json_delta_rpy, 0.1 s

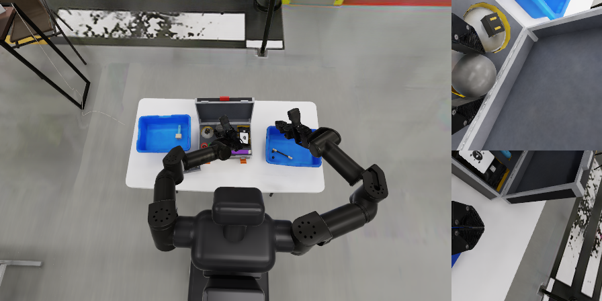R 569 -233 201, 61 37 -71, 52 -86 0, 0. L 574 82 87, 58 36 -73, 53 -85 0, 58. Camera 26 19 1330, 31 2 -95, 5 -100 0

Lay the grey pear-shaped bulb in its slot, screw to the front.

{"left": {"rotation": {"roll": -0.1, "pitch": 0.5, "yaw": 1.4}, "grip": 0.42}}
